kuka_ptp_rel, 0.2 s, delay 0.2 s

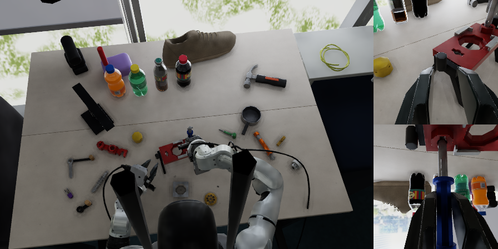R joints -77 -40 53 -5 -57 -38 69, 365 -23 145, 69 18 -70, -25 97 0, 14. L joints -2 25 1 -32 -18 35 -20, 307 109 90, 83 -50 -25, -51 -86 0, 23. Camera -27 12 1047, 44 -3 -90, -8 -100 -1

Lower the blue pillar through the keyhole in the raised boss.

R: PTP_REL {A1 0.89, A2 0.28, A3 0.44, A4 -0.02, A5 -1.32, A6 0.49, A7 -0.72}
R: GRIP(0.0)
L: GRIP(24.1)
